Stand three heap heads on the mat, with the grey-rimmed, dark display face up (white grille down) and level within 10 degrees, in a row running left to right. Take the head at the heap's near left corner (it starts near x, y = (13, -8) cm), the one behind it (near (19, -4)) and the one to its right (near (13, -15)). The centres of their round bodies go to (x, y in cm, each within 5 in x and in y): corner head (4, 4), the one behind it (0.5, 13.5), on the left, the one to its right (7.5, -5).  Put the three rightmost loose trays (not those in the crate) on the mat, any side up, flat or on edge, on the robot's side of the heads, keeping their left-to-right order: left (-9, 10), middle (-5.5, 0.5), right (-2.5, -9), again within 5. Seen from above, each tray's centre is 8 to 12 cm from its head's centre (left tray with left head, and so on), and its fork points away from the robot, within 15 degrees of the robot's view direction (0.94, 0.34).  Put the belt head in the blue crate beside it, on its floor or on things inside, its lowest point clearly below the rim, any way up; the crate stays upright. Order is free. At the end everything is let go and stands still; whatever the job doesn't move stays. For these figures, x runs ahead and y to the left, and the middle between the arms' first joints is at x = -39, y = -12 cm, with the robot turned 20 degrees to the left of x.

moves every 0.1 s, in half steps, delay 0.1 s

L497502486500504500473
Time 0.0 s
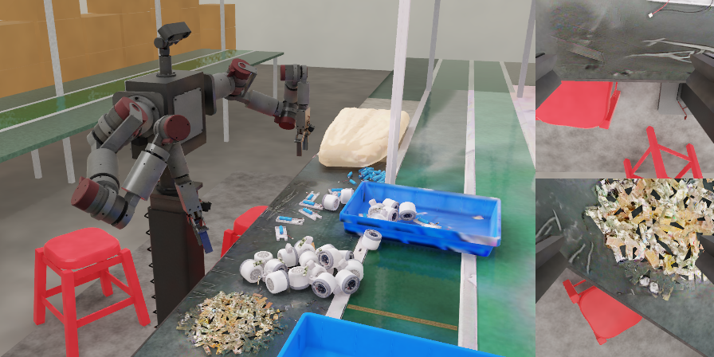C520 R457682583529595486530477407082e405638554 L538682805500600499468499405082e526636850

L495502470497508499473
L485508437497520499481e517484477
L480512411497528497500e525478459
L474512390496534495500
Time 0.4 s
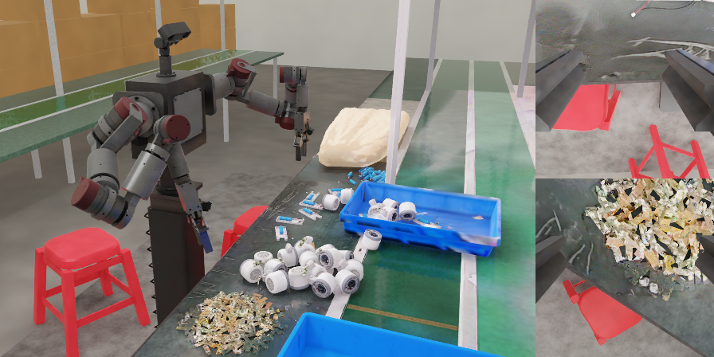C520 R457682583529595486530477407082e406638554 L535684797499600499460498408055e528635845

L470514372496538495500
L467516363495542498500
L467516363495542498500e515488396
L465516364497540497500e509484397
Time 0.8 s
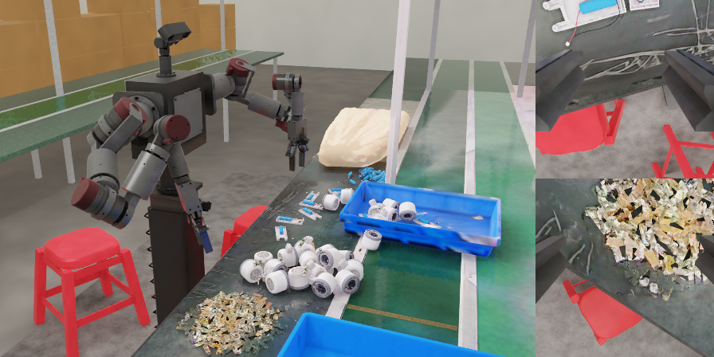C520 R457682583529595486530477407082e406638554 L530688773501600497436498423055e532635827

L467514365496540495500
L465514364494542496500
L464514366495540498500
L464514366495540498500
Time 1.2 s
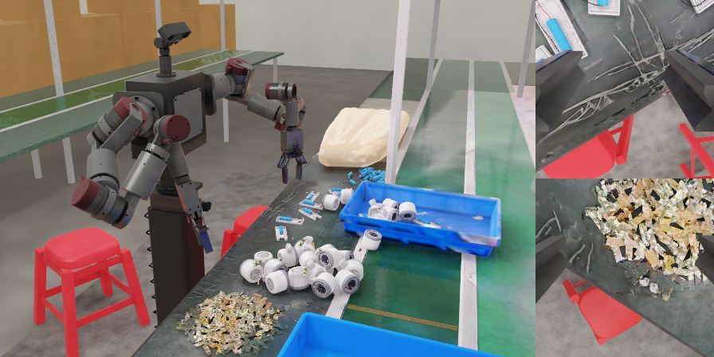C520 R457682583529595486530477407082e406638554 L523692746501600495417498445055e531632806

L464514368495540498500
L465512376497536497500
L465510383497534497500
L469508392495530498500
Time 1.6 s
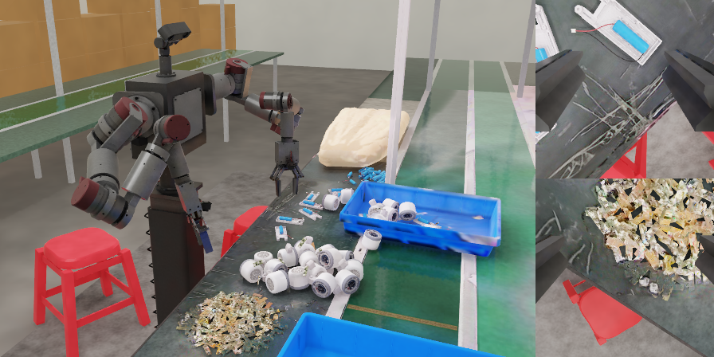C520 R457682583529595486530477407082e406638554 L517696722500600493405498470055e526629787

L470508400495528498500
L472510412497526497500
L474512418497524497500
L478520436497518499500
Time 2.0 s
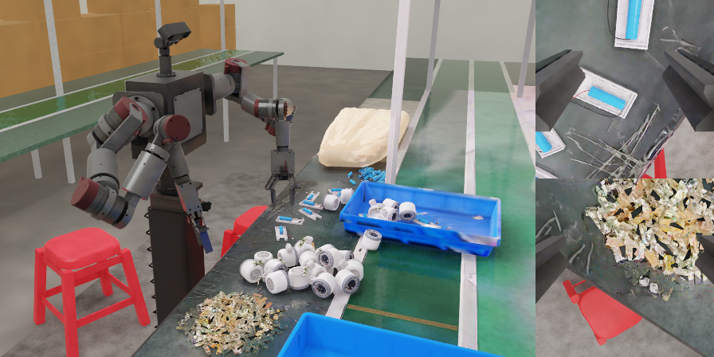C520 R457682583529595486530477407082e406638554 L513700703500600491401499489055e517625773

L482528451497512499500
L488530473497506499500
L493530486e493496494
L495518493e500490496
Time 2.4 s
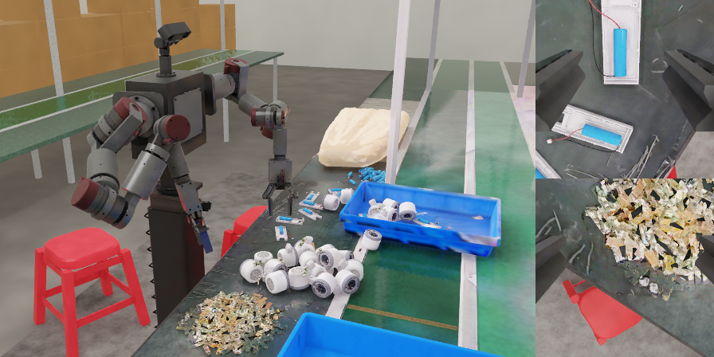C520 R457682583529595486530477407082e406638554 L510706695500599490400500496055e512624767

L499502496
L498496494
L496496495
L496496495
L496496495
L499498496
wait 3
L501510497
L502522493
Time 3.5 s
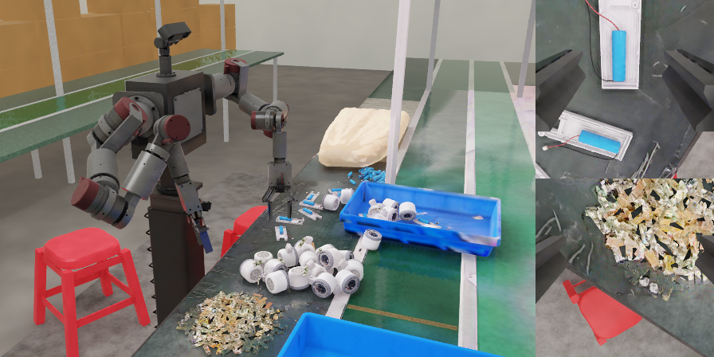C520 R457682583529595486530477407082e406638554 L511707695500599489400500496055e511624767

L505540490503500501500
L504556488
L498550490
L496538495e490504495
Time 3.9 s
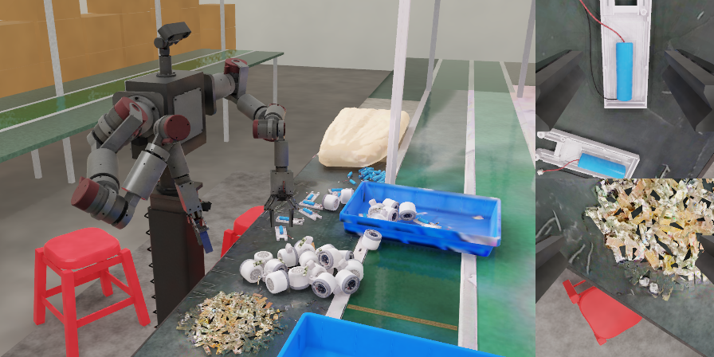C520 R457682583529595486530477407082e406638554 L512716692500600490400500496055e508625765

L497520499500502500468e500496500
L500506500500502500468
L500500500500500500478
L500500500500500500486
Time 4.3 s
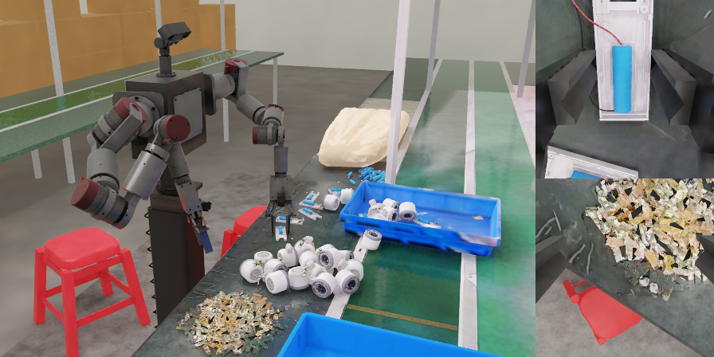C520 R457682583529595486530477407082e406638554 L511719692500600490400500497038e506626764

L500500500500500500486
L500500500500500500486
L493486498
L485472495
L482466492
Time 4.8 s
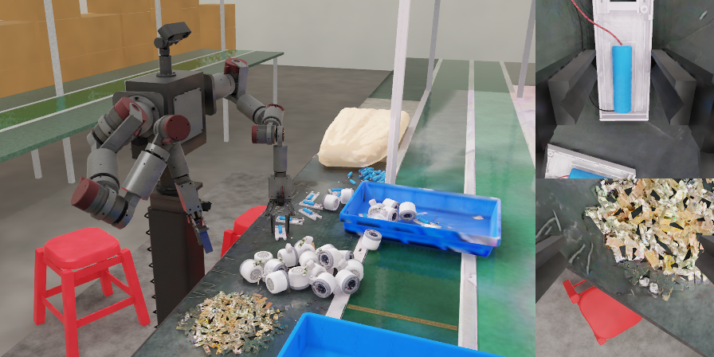C520 R457682583529595486530477407082e406638554 L510718692500600490400500497038e506625764

L482466492
L488480496
L497492497e504488500
Le504490500
